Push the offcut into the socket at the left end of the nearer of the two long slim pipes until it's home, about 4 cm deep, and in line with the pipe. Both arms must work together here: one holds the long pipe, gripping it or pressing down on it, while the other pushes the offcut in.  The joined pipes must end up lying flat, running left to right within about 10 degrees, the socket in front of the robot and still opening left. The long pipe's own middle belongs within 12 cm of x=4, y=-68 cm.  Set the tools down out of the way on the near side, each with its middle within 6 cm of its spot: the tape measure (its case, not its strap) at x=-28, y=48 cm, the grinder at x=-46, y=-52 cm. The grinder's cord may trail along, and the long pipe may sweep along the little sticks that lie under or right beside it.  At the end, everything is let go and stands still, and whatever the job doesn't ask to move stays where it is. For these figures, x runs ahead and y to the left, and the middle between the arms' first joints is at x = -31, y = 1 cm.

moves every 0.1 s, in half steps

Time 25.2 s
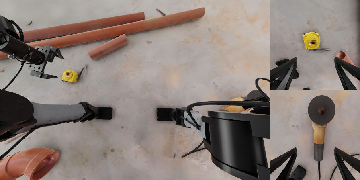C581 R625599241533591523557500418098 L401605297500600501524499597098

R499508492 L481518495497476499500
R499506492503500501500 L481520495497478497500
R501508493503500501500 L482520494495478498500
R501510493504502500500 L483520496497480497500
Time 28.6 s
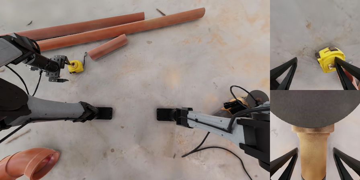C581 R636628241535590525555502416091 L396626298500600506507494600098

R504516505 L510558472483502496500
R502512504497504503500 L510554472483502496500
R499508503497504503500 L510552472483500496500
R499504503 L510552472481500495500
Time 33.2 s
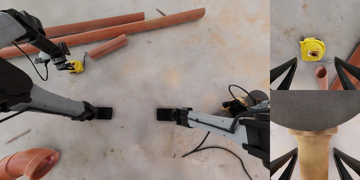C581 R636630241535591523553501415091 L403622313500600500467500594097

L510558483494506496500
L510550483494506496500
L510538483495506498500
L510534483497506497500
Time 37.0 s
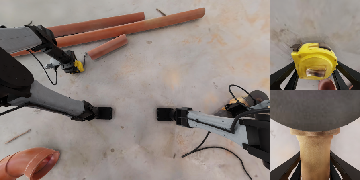C581 R636630242534591523553502415053 L405634311501600498470502595074

hold
R501458497 L500464500
R501416497 L500430500
R508418499500500494490 L497432508
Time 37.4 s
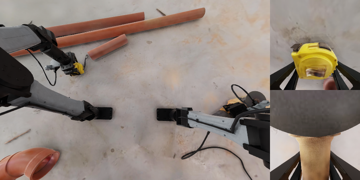C581 R631630241524595521552506415053 L407632306505599490470511595074

R531422502502500478490 L484440535516500508490
R550422505504498468490 L482452536518500508490
R551422507504498468490 L487460527516500506490
R551422507504498468490 L487460525516500506490
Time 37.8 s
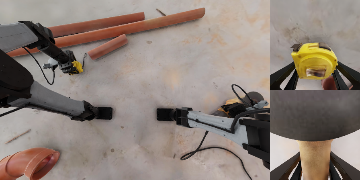C581 R629630240521596520552507415053 L406630308504600492470509595074

R551422507504498468490 L487460525514500507490
R551424507507498469490 L488466522513500505490
R545430509507498471490 L491478515508500503490
R534444510508498477490 L497494503
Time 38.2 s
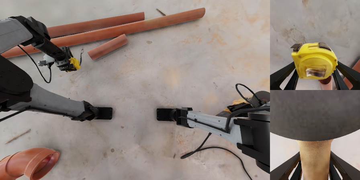C581 R634623240530593520552501415053 L404625311501600498469502595074

R519468509507498486490
R509488507506498493490
R503498503
hold
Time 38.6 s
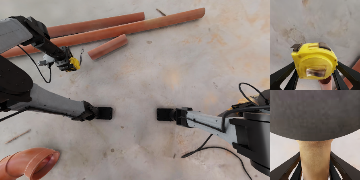C581 R635620241533592523554501416053 L404625311501600498469502595074

hold
hold
R496502476500508500490 L490500472500504500490
R493502451501516502490 L479500444500510500490
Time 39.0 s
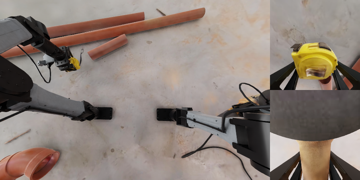C581 R636620240534591523553502415053 L404625310501600499470501595074

R491502430499524503490 L472502416498514501490
R487504423496526502490 L470508402496516500490
R484504424496524502490 L473514403496520500490
R481506428497524503490 L473516405496522500490
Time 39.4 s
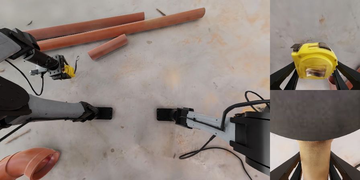C581 R636619230538591519542502409053 L399623298502600499473501596074

R479508429498524505490 L474514407496524500490
R477510429500524504490 L474514407496524500490
R479510429500522504490 L475514409497524499490
R480510430500522504490 L476516406497524499490
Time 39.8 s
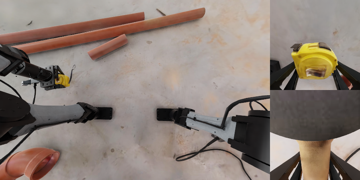C581 R634619216541591512527501404053 L393623282502600500480501598074

R482510432500522504490 L477516408497526499490
R485510433500522506490 L479516409497526497490
R489512433502522506490 L480518411497528497490
R493514431502522506490 L482518410497528497490
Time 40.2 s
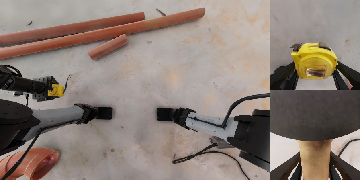C581 R632619206542591507516500401053 L387623270501600500486500599074

R491520432502522506490 L484518409497528497490
R493534451502516506490 L485520411497528497490
R496542469502510506490 L488522418496528495490
R498548484503506507490 L490522428496526495490
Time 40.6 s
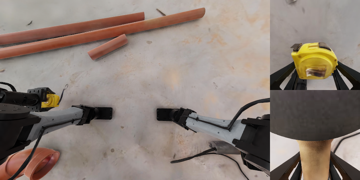C581 R632620197544590502506499400053 L382623255501600500495500600074

R491546493506504508490 L497522447496522495490
R484552498506504510490 L501536465498518494490
R483554501506504510490 L506546478498514494490
R481558506506504510490 L514554481496510491490
